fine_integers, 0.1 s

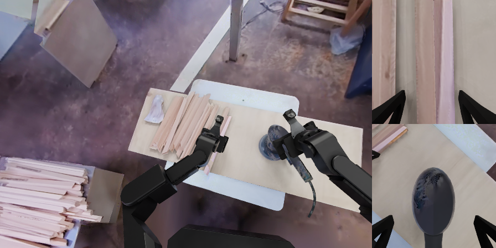R 662 -153 180, 35 22 -91, 53 -84 0, 99. L 695 98 20, 40 -15 -91, -34 -94 0, 65. Base. Camera 425 57 952, 33 18 -93, 10 -98 -15
66159,-15281,18004,-28401,-8232,-6208,9922,69469,9762,2007,29494,-5083,6559,6489,0,0,0

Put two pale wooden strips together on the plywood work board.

66161,-15280,18005,-28391,-8261,-6210,9922,69549,9979,1787,29555,-5006,6521,6544,-7,20,6
